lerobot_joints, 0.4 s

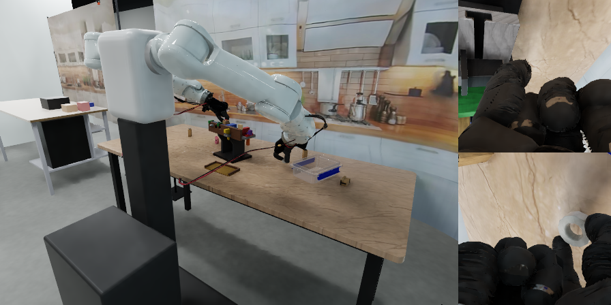R joints -45 -38 18 -63 -102 -21 -32, 522 -297 43, 22 -15 -96, -52 -86 1, 27, tips -8 -130 193, -11 -169 192, 6 -121 124, 17 -127 123, 27 -118 106. L joints 10 -55 18 -61 39 -36 20, 534 73 165, -14 -30 -94, 52 -83 19, 0, tips 14 133 187, -3 142 192, 3 115 136, 20 117 137, 34 114 113. Camera -528 -766 485, 75 57 -34, 60 -80 0
{"right_j1.pos": -45.3, "right_j2.pos": -37.5, "right_j3.pos": 17.7, "right_j4.pos": -62.9, "right_j5.pos": -102.1, "right_j6.pos": -20.8, "right_j7.pos": -32.2, "right_grip.pos": 29, "right_thumb_x.pos": -8.4, "right_thumb_y.pos": -129.6, "right_thumb_z.pos": 193.2, "right_index_x.pos": -11.1, "right_index_y.pos": -169.4, "right_index_z.pos": 192.2, "right_middle_x.pos": 5.7, "right_middle_y.pos": -121.1, "right_middle_z.pos": 123.5, "right_ring_x.pos": 17.4, "right_ring_y.pos": -126.6, "right_ring_z.pos": 123.3, "right_little_x.pos": 27.3, "right_little_y.pos": -118.4, "right_little_z.pos": 105.6, "left_j1.pos": 10.4, "left_j2.pos": -55.0, "left_j3.pos": 18.4, "left_j4.pos": -61.2, "left_j5.pos": 39.5, "left_j6.pos": -36.1, "left_j7.pos": 19.5, "left_grip.pos": 0, "left_thumb_x.pos": 13.7, "left_thumb_y.pos": 132.5, "left_thumb_z.pos": 186.8, "left_index_x.pos": -3.3, "left_index_y.pos": 142.0, "left_index_z.pos": 191.9, "left_middle_x.pos": 3.2, "left_middle_y.pos": 114.8, "left_middle_z.pos": 136.1, "left_ring_x.pos": 20.3, "left_ring_y.pos": 117.0, "left_ring_z.pos": 137.0, "left_little_x.pos": 33.5, "left_little_y.pos": 113.8, "left_little_z.pos": 112.7}

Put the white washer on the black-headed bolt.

{"right_j1.pos": -53.5, "right_j2.pos": -28.7, "right_j3.pos": 22.4, "right_j4.pos": -77.8, "right_j5.pos": -89.3, "right_j6.pos": -13.9, "right_j7.pos": -24.7, "right_grip.pos": 0, "right_thumb_x.pos": -8.4, "right_thumb_y.pos": -129.6, "right_thumb_z.pos": 193.2, "right_index_x.pos": -11.3, "right_index_y.pos": -169.7, "right_index_z.pos": 192.3, "right_middle_x.pos": 5.6, "right_middle_y.pos": -121.1, "right_middle_z.pos": 123.4, "right_ring_x.pos": 17.4, "right_ring_y.pos": -126.6, "right_ring_z.pos": 123.3, "right_little_x.pos": 27.3, "right_little_y.pos": -118.5, "right_little_z.pos": 105.6, "left_j1.pos": 10.4, "left_j2.pos": -55.0, "left_j3.pos": 18.4, "left_j4.pos": -61.2, "left_j5.pos": 39.5, "left_j6.pos": -36.1, "left_j7.pos": 19.5, "left_grip.pos": 0, "left_thumb_x.pos": 13.6, "left_thumb_y.pos": 132.5, "left_thumb_z.pos": 186.9, "left_index_x.pos": -3.3, "left_index_y.pos": 142.0, "left_index_z.pos": 192.0, "left_middle_x.pos": 3.1, "left_middle_y.pos": 114.8, "left_middle_z.pos": 136.0, "left_ring_x.pos": 20.3, "left_ring_y.pos": 117.0, "left_ring_z.pos": 137.0, "left_little_x.pos": 33.5, "left_little_y.pos": 113.8, "left_little_z.pos": 112.6}
